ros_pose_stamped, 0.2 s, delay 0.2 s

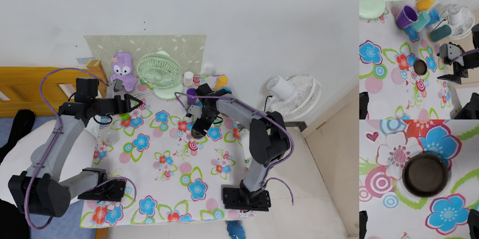R 297 -112 106, 6 15 -99, 90 -44 -1, 88. L 277 183 277, 50 -70 -51, -29 -69 67, 89. Camera -175 -13 909, 53 1 -85, 6 -100 3
right_pose: {position: {x: 0.2974, y: -0.1118, z: 0.1059}, orientation: {x: -0.846, y: -0.528, z: -0.066, w: 0.045}}
right_gripper: {position: 0.0883}
left_pose: {position: {x: 0.2769, y: 0.1827, z: 0.2774}, orientation: {x: 0.868, y: -0.029, z: 0.300, w: 0.396}}
left_gripper: {position: 0.0887}

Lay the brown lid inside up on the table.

finished: true
